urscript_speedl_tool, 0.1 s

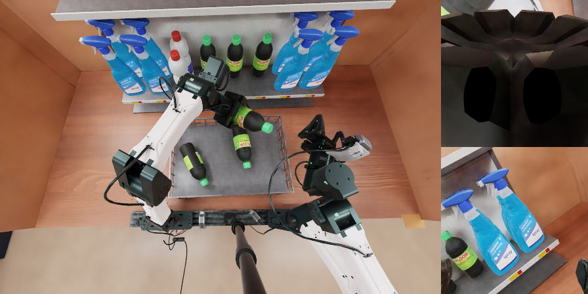R 301 461 203, 38 4 92, 81 47 -35, 93. L 69 555 286, 69 73 -1, 44 -41 80, 63. Camera 792, -1 95 30, 100 1 0

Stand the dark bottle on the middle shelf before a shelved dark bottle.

speedl(in_tool([-0.043, -0.103, -0.035, 0.09, 0.08, 0.19]), a=5) # right
rq_move(0) # right
speedl(in_tool([0.000, 0.000, 0.000, 0.00, 0.02, 0.02]), a=5) # left
rq_move(192) # left
